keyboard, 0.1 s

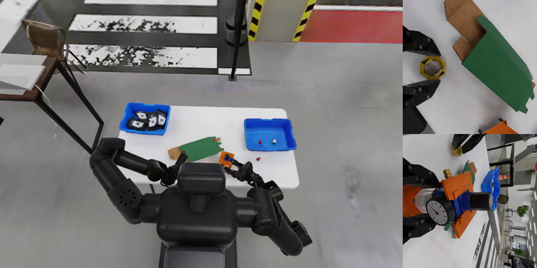R 137 1250 520, -70 32 64, 67 -1 74, 44. L -107 1292 481, 26 87 42, 85 0 -53, 47. Camera 1323, -1 86 50, 100 1 0

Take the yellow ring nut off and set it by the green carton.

R> x44 L> d1 x43
